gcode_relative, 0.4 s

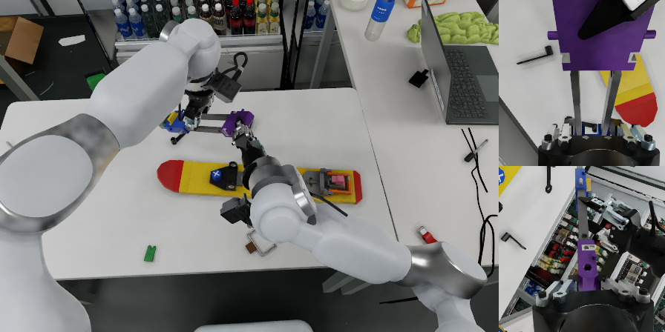R 615 42 267, 93 17 -33, 21 50 84, 24. L 677 154 183, 16 14 -98, -87 48 -7, 48. Camera 168 37 896, 47 -1 -88, -3 -100 0

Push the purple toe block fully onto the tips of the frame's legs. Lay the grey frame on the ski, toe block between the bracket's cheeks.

T1 G91 G1 X4.9 Y7.4 Z-6.3 A0.0 B0.0 C0.0 S8.7
T2 G91 G1 X0.6 Y0.6 Z0.1 A0.0 B0.0 C0.0 S33.6
